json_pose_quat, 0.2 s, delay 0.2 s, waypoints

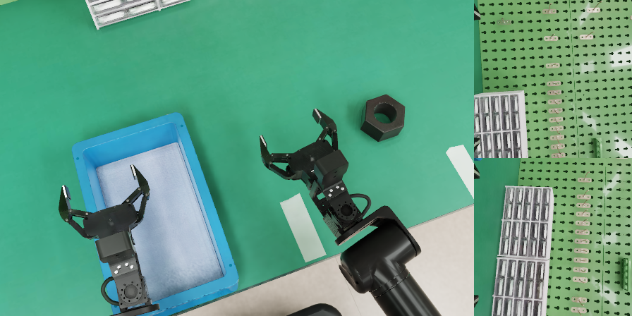R 556 -154 196, 99 13 2, 12 -99 5, 107. L 545 195 265, 99 -1 16, 0 -100 -7, 107. Camera 164 82 1089, 36 -13 -92, -34 -94 0
{"right": {"position": [0.556, -0.154, 0.196], "rotation": [0.027, -0.696, -0.061, -0.715], "gripper": 0.107}, "left": {"position": [0.545, 0.195, 0.265], "rotation": [0.023, -0.646, 0.026, -0.762], "gripper": 0.107}}

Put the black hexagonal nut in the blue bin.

{"right": {"position": [0.550, -0.189, 0.185], "rotation": [0.011, -0.740, -0.013, -0.673]}}
